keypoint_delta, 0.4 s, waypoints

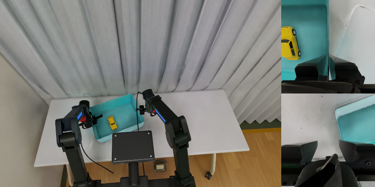R 52 987 513, -10 97 23, -99 -8 -8, 51. L -317 1068 453, 9 100 4, -92 10 -39, 3. Camera 1134, 0 83 56, 100 0 0

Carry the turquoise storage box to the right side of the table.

R493511524496506455505505458 L523504528505500496499501486
